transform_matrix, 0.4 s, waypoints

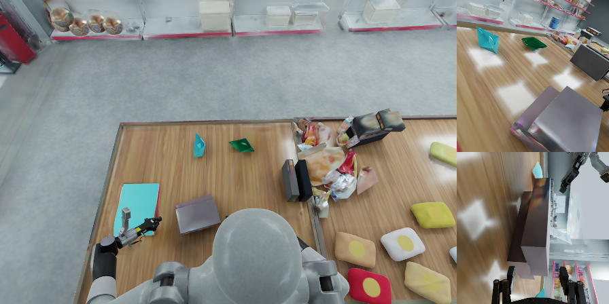R 301 40 70, 23 96 -15, 10 13 99, 62. L 307 402 120, 58 -70 -42, -59 -72 38, 0. Camera 4 49 1332, 50 -1 -87, -3 -100 0
right matrix: -0.969 0.097 0.226 0.301 0.238 0.134 0.962 0.040 0.062 0.986 -0.153 0.070; gripper: 0.062
left matrix: 0.568 -0.585 0.578 0.307 -0.026 -0.715 -0.699 0.402 0.822 0.382 -0.422 0.120; gripper: 0.000

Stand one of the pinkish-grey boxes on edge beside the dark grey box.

right matrix: -0.986 0.024 0.163 0.293 0.165 0.174 0.971 0.061 -0.005 0.985 -0.175 0.065
left matrix: 0.569 -0.585 0.577 0.307 -0.027 -0.715 -0.699 0.402 0.822 0.382 -0.422 0.119
